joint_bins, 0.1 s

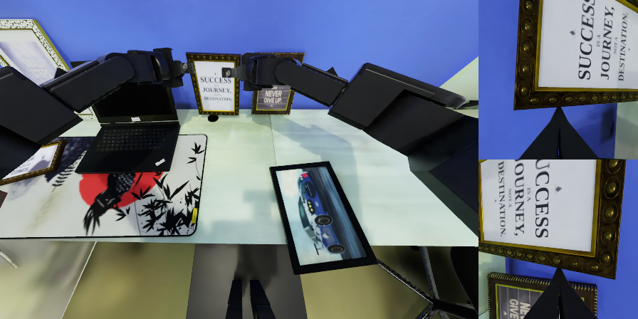R joints -66 17 72 -74 0 20 37, 753 10 202, 81 36 -46, 50 -1 87, 0. L joints 66 -44 -68 78 -2 -24 -11, 755 217 219, 81 -39 -43, -47 0 -88, 0. Torso joints 80. Base. Camera 219 25 495, 50 1 -86, 0 -100 -1

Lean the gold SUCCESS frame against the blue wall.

127 127 129 132 129 130 127 0 128 130 128 122 126 130 134 0 128 128 128 128
